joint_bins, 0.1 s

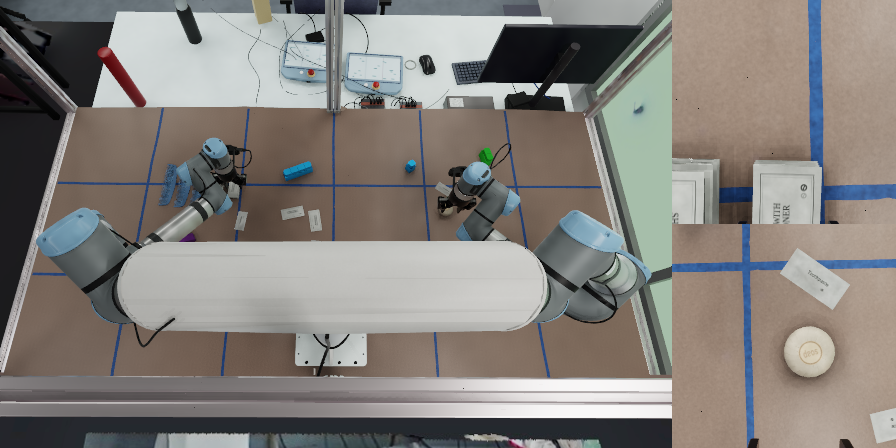R joints 51 -89 115 -83 123 51, 427 -459 140, 0 0 -100, -5 -100 0, 58. L joints -52 -114 -77 -111 -124 -48, 584 417 26, 0 0 -100, -4 -100 0, 58. Camera -160 4 1564, 35 -1 -94, -1 -100 1

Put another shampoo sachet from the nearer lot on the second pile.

128 128 128 128 128 128 168 128 128 127 129 128 128 169
